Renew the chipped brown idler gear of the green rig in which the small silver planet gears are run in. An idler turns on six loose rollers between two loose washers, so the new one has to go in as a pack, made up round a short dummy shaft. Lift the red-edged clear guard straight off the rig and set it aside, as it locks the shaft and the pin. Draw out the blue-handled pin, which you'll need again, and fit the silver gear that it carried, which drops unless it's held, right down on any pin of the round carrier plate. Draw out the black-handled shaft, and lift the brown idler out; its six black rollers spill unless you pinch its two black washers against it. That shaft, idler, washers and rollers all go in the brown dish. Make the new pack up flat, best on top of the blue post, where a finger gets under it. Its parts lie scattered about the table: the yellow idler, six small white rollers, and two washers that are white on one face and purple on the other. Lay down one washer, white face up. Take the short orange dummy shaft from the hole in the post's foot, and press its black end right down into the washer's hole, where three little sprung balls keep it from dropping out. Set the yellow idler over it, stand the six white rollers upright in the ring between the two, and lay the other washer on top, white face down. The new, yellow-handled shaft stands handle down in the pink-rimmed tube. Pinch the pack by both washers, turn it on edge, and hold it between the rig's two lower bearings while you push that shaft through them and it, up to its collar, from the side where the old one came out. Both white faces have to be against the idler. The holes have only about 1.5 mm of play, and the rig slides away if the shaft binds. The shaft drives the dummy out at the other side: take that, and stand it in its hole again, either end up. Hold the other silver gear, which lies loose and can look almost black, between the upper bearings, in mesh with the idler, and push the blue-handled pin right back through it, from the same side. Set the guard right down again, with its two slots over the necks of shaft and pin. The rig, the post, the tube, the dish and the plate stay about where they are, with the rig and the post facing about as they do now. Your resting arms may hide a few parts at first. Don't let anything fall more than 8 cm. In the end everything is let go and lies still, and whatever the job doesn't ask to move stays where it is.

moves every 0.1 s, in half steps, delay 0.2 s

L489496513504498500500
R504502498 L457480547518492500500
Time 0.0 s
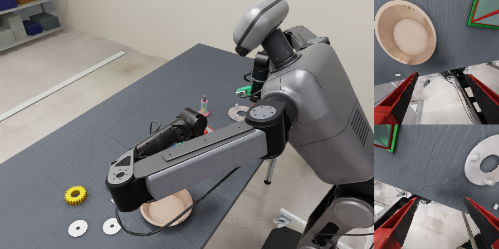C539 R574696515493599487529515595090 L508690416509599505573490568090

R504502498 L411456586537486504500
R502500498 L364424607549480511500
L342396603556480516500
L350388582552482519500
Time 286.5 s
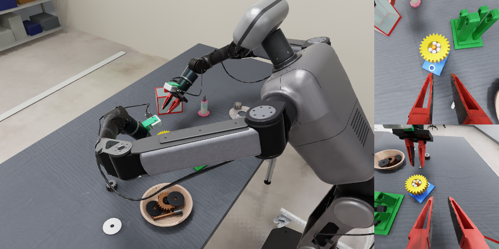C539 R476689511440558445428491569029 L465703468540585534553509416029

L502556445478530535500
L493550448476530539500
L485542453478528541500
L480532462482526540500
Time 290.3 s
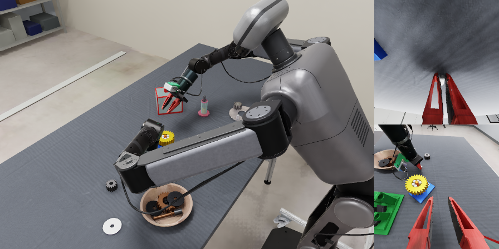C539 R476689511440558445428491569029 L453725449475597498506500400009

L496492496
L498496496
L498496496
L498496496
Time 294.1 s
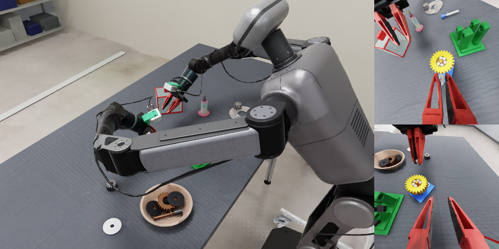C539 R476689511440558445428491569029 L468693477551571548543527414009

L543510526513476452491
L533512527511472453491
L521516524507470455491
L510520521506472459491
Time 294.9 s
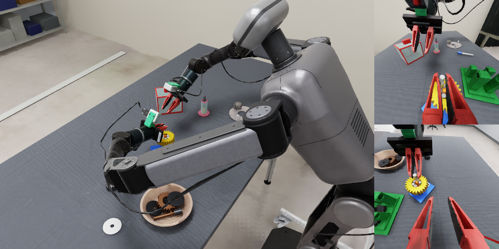C539 R476689511440558445428491569029 L476694488556529578581502441009

L504506500
L504504500
L504504502
L504502502
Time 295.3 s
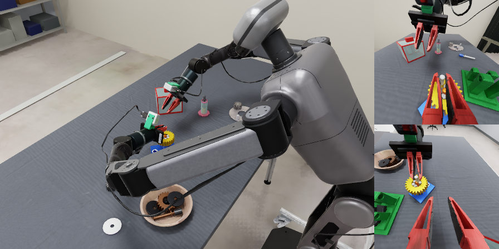C539 R476689511440558445428491569029 L476695488555528579582499443009

L504502502
L504502502
L504502502
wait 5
L500504500
L500506500
L502506498
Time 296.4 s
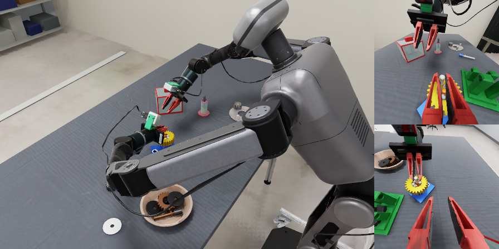C539 R476689511440558445428491569029 L476696488555527579582499443009

L502504498
L502504500
L502506500
L502506500
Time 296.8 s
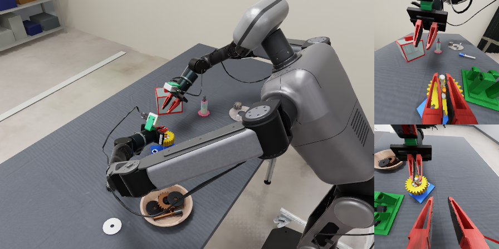C539 R476689511440558445428491569029 L476697488555528579582499443009

L502504498
hold
hold
hold
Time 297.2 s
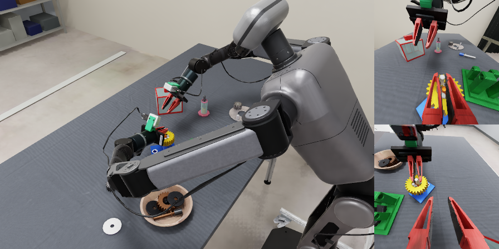C539 R476689511440558445428491569029 L476698488555528579582499443009

hold
L498502500
L498504500
L500506500
L502506500502502500491
L502506500
L502506502
L502504502
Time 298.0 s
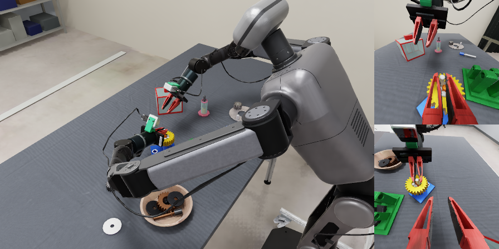C539 R476689511440558445428491569029 L476699488555527579582500443009

L502504502
L502506500
L502506500
L502506500
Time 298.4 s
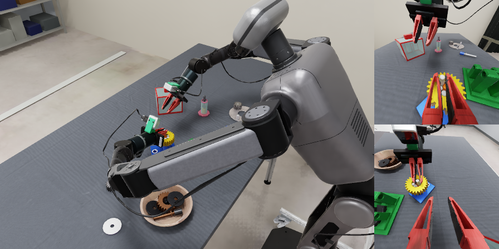C539 R476689511440558445428491569029 L476699488555527579582500443009

L502506502
L502506502
L502506500
hold
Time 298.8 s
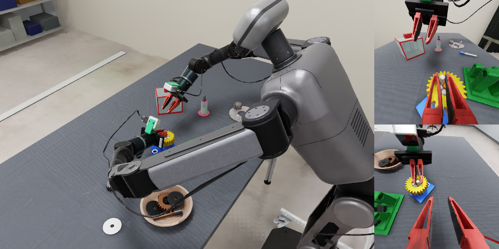C539 R476689511440558445428491569029 L476701488555527579582500443009

hold
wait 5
L500502502
L500504502502500500491
L502504502502500500514
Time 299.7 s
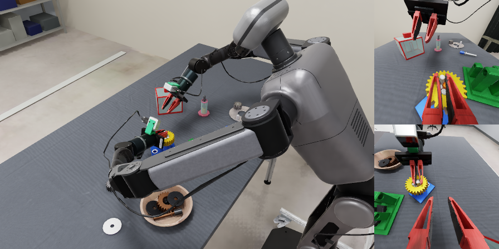C539 R476689511440558445428491569029 L476701488555527579582500443009

L502504500500500500509
L500502500500500500506
hold
hold
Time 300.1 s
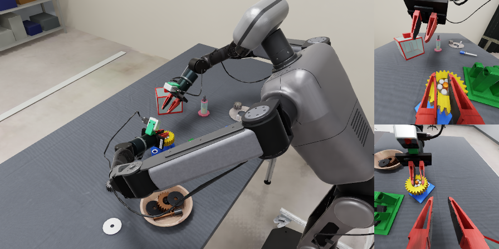C539 R476689511440558445428491569029 L476702488555526579582500442018

hold
L498488500500500500540
L496476500500500500540
L494468499500498502540
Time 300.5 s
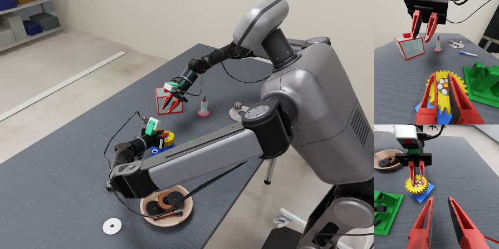C539 R476689511440558445428491569029 L476702488556526579582500442031

L490470497500498504527
L489484495500498502514
L492494497500498502505
L494498499
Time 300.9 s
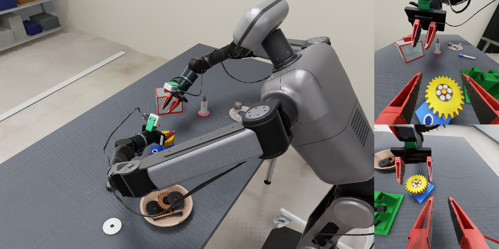C539 R476689511440558445428491569029 L477697488556526579582500442076

L496498498
L496498498
L494498499
L496498498
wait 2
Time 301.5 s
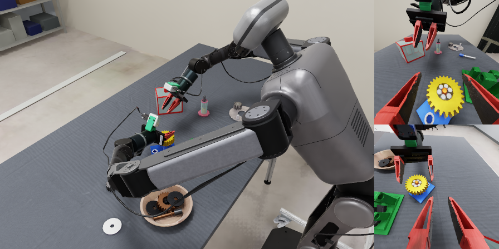C539 R476689511440558445428491569029 L476697488555526579582501443078

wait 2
L495502488498502504500
L479506458496508515500
L457510416491512527500
L435512378486514538500
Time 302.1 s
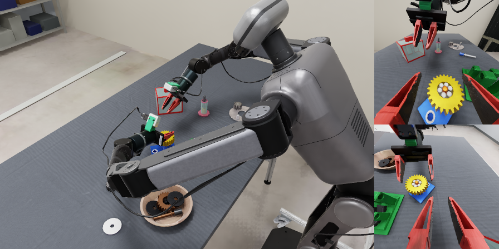C539 R476689511440558445428491569029 L476697486556528578581503441078

L422514351480514542500
L415516340474512543500
L419514346474508539500
L432506370479506530500
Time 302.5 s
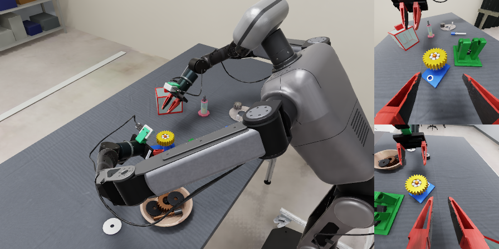C539 R476689511440558445428491569029 L465701463555551567570515431078

L457502414486502520500
L480498462493500509500
L497498490
hold
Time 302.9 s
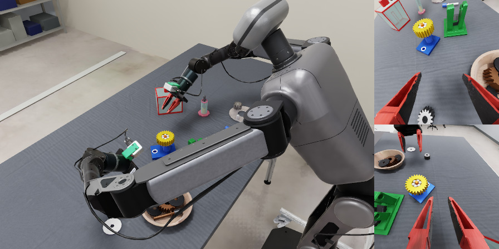C539 R476689511440558445428491569029 L454703441545569557565518426078

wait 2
L501506490498502502500
L492520465489506511500
L480538428478512520500
L465550393471516529500
